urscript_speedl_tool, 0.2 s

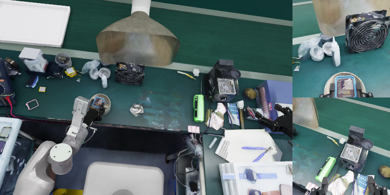R 451 558 186, -29 58 77, 93 -2 36, 70. L -113 765 262, 27 45 85, 95 0 -31, 37. Camera 847, 10 93 36, 99 -11 0

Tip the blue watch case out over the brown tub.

speedl(in_tool([0.000, 0.000, 0.000, 0.00, 0.00, 0.00]), a=5) # right
rq_move(0) # right
speedl(in_tool([0.002, -0.004, -0.001, 0.01, 0.01, 0.95]), a=5) # left
rq_move(161) # left
